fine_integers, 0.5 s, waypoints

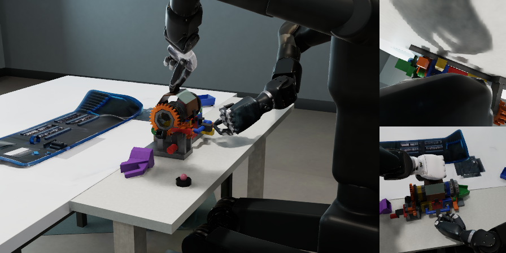R 414 14 48, 89 2 -45, -21 91 -36, 0, tips -33 95 165, -34 123 173, -33 94 115, -52 95 113, -70 99 108. L 511 62 154, 35 8 -93, 18 -98 -1, 31, tips 3 89 164, 5 143 177, 14 99 111, 32 102 111, 50 107 111. Camera -226 1169 466, 50 -81 -30, -85 -53 0
41433,1364,4783,-4545,19989,-2458,0,-3251,9501,16505,-3441,12296,17343,-3317,9372,11517,-5189,9475,11263,-7019,9871,10847,51125,6211,15355,-30319,-2706,-5652,3054,332,8886,16446,538,14250,17720,1353,9902,11131,3209,10214,11071,4967,10720,11065

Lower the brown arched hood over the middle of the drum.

41434,1362,4782,-4545,19991,-2460,0,-3250,9502,16504,-3442,12299,17344,-3317,9372,11517,-5189,9475,11263,-7019,9871,10847,50205,6050,14942,-29921,-2777,-7392,0,331,8868,16451,538,14250,17720,1352,9902,11129,3209,10215,11071,4967,10720,11065
